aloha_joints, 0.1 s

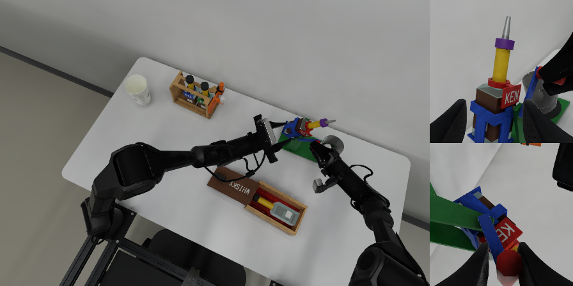R joints -11 118 -64 -82 -63 -59, 462 -203 158, 56 79 -26, -1 32 95, 22. L joints -41 122 -78 4 -32 12, 453 -98 195, 72 -68 -15, -69 -68 -23, 42. Camera 109 -19 869, 31 14 -94, 42 -91 0
[-0.724, 2.137, -1.357, 0.074, -0.566, 0.208, 0.42, -0.194, 2.059, -1.124, -1.428, -1.092, -1.032, 0.22]

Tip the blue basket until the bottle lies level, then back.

[-0.724, 2.137, -1.357, 0.074, -0.566, 0.208, 0.42, -0.190, 2.039, -1.125, -1.427, -1.103, -1.014, 0.22]
